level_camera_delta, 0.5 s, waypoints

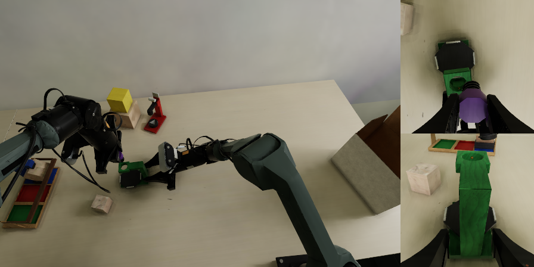R -171 687 322, -93 34 -15, -16 0 99, 43. L -238 572 323, 3 99 11, -2 -11 99, 27. Camera 723, 0 82 57, 100 0 0

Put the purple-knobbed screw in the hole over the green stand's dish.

R497501502500502499464 L500500500500500500488
